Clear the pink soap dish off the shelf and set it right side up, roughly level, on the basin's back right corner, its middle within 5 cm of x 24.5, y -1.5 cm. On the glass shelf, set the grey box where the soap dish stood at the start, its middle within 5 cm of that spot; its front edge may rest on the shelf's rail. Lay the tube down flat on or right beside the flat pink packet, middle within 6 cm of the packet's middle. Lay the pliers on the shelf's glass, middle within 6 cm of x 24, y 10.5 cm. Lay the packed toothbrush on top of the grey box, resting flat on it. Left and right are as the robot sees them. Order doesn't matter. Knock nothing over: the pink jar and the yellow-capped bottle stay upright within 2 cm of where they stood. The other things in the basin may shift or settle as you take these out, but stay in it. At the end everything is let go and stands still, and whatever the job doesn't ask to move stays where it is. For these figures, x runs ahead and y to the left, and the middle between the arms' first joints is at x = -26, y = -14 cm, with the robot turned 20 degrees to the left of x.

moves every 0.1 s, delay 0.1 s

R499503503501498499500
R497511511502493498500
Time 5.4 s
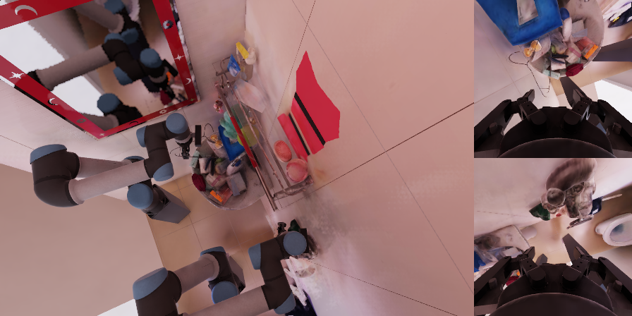C574 R551805244499600502505502400085 L445806351498600499502499400085

R492522523504485495500
R484535536507476492500
R474547547509467489500
R463555555512460486500
R452560558513455484500
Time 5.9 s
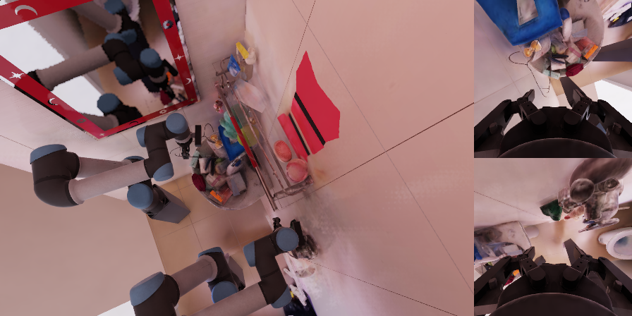C574 R548813253505600508526507404085 L445806351498600499502499400085

R443561557514452483500
R437558552513453483500
R436552543513456484500
R440543533511462486500
R452532523508471490500
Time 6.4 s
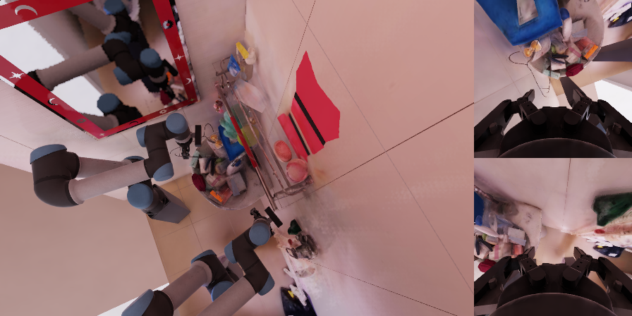C574 R531830269514595527569510428085 L445806351498600499502499400085

R466522514505481493500
R479513507503489496500
R488508503501494498500
R493505501
R496504500
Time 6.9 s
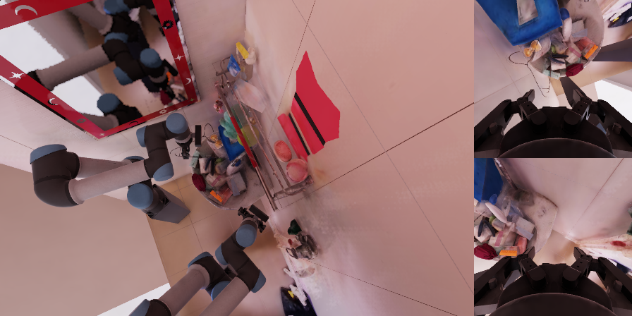C574 R524834273515593533580508440085 L445806351498600499502499400085

R497503499
R498503499
R499502499
hold
hold
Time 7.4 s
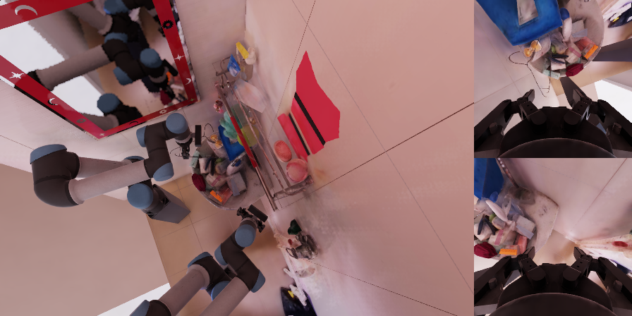C574 R523835273515593533580508441085 L445806351498600499502499400085

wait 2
R500500502501499500500
R500503509501496499500
R500508518502491498500
R498514530504485496500
R495521541505479495500
R490527551506473493500
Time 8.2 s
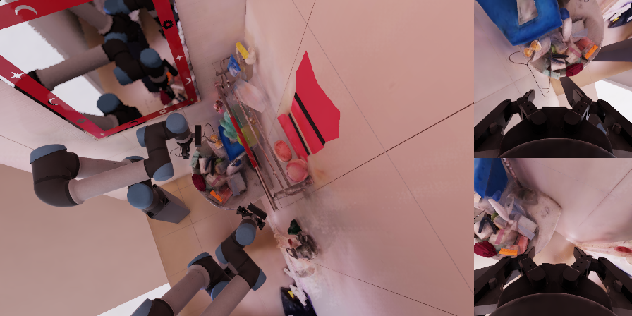C574 R523837278514592537585508448085 L445806351498600499502499400085

R484533558507469492500
R477539561508465491500
R470543561509463490500
R463546559510462489500
R458547553510463489500
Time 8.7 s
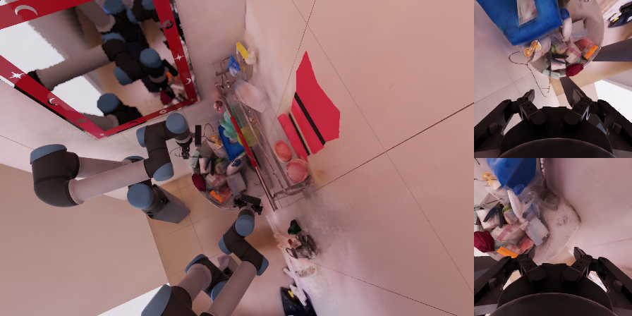C574 R517848295507588547598502480085 L445806351498600499502499400085

R454546547510464489500
R454543539510467490500
R456538531509471491500
R461532523508476492500
R470523515506483494500
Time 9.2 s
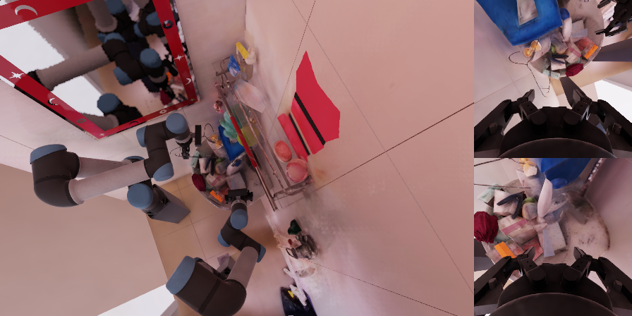C574 R504860308498582557599492514085 L445806351498600499502499400085

R480515509504489496500
R488509505502494498500
R494505502501497499500
R497503501
R498502501
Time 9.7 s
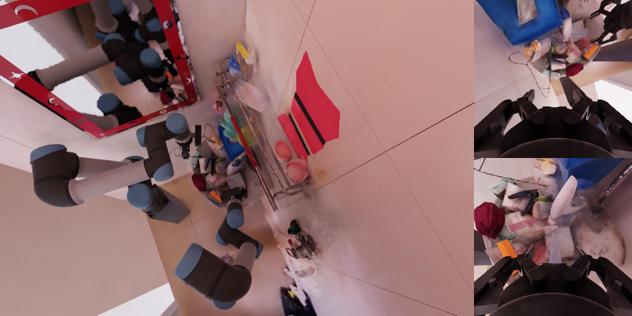C574 R499864310496580560597488523085 L445806351498600499502499400085

hold
hold
hold
hold
hold
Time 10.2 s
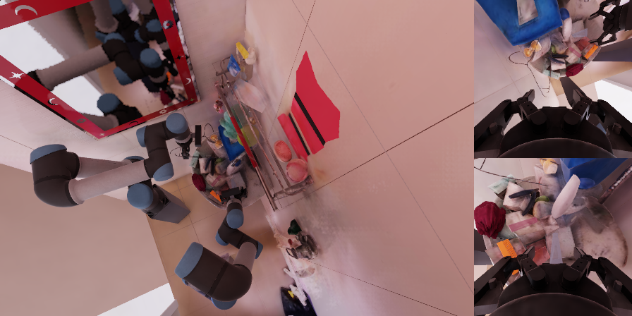C574 R499864310495580560597488523085 L445806351498600499502499400085

hold
R501504504500500500460
R500509507500499500460
R500513511500499500460
R500516513
R500518515500499500470
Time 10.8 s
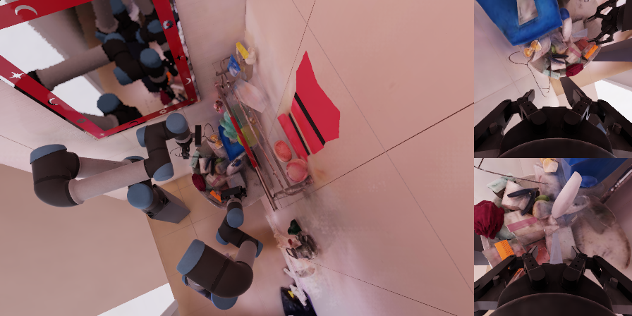C574 R499867312495580559596488524058 L445806351498600499502499400085

R500519515500499500484
R500517514
R500516512
R499514511
R499513510
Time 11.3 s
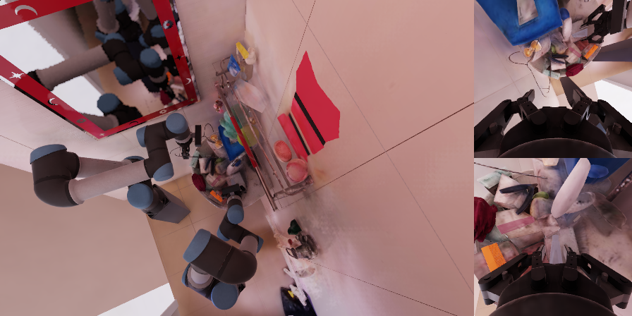C574 R499872316494580559596488525042 L445806351498600499502499400085

R499512510
R500509508
R500507506
R501504504
R501503503
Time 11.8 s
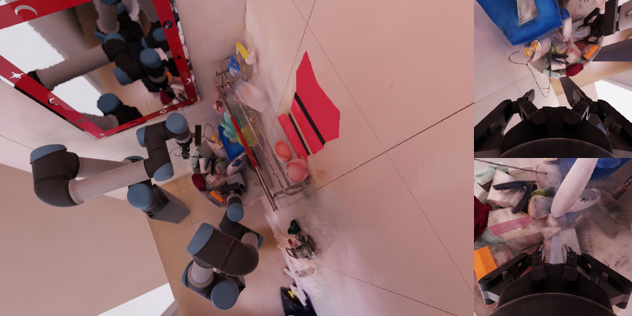C574 R498875318494580559596488525042 L445806351498600499502499400085

R501501502500500500460
R501501501500500500460
R500500501500500500460
hold
R500500500500500500470
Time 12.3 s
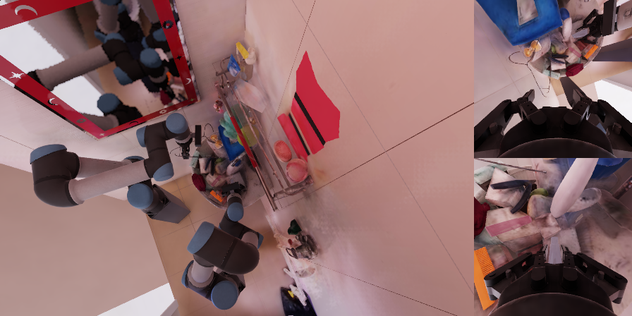C574 R498875318494580559596488525024 L445806351498600499502499400085

R500500500500500500476
R500500500500500500476
R500500500500500500476
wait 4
R500495497
R500489495
R501484492
R501480490
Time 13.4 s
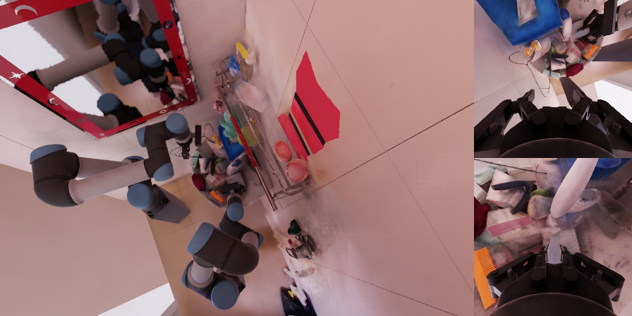C574 R499874318494580559596488525024 L445806351498600499502499400085

R500478489
R500478488
R499477487
R499477487
R499482489
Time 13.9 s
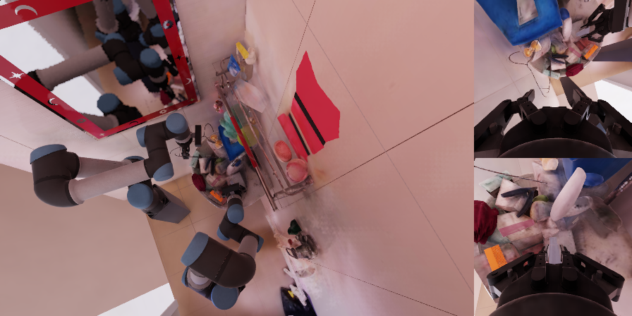C574 R499867315495580559596488525024 L445806351498600499502499400085

R498483489498501500490
R496483488497501501490
R495482487495501501490
R493481485494501501490
R492481484493502501490
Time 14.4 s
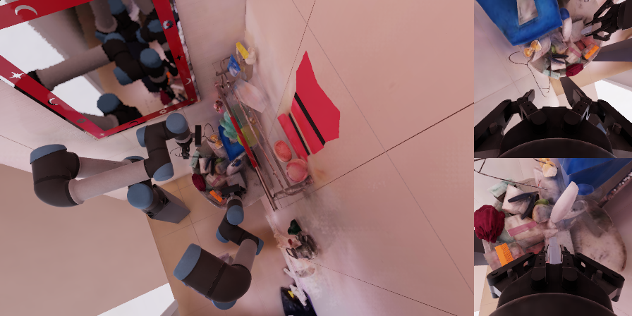C574 R499862312495582557596489524024 L445806351498600499502499400085

R492480485493502501490
R494483488495502501490
R494482488495501501490
R495481488495501501490
R494480488495501501490
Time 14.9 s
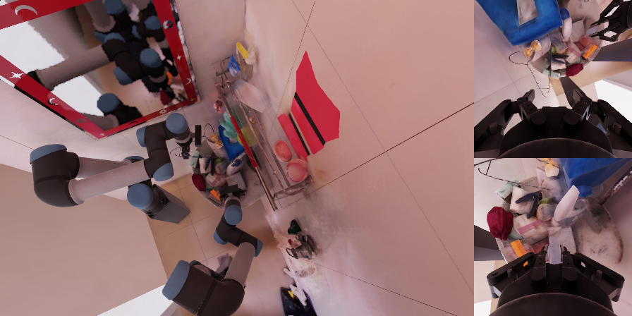C574 R497857308495585552597492523023 L445806351498600499502499400085

R494479487494502501490
R494478487494502501490
R494478487494502501490
R495481489495501501490
R497486492497501501490
